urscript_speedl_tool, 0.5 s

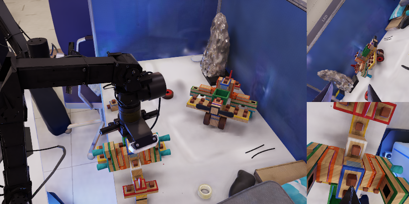R -60 591 557, 0 100 0, -89 0 -46, 0. L -199 505 799, 99 -4 -15, -6 80 -60, 44. Camera 740, 0 63 78, 100 0 0

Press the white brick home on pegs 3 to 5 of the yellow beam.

speedl(in_tool([0.001, 0.006, 0.028, -0.05, 0.00, 0.00]), a=5) # right
rq_move(255) # right
speedl(in_tool([0.000, 0.000, 0.000, 0.00, 0.00, 0.00]), a=5) # left
rq_move(123) # left
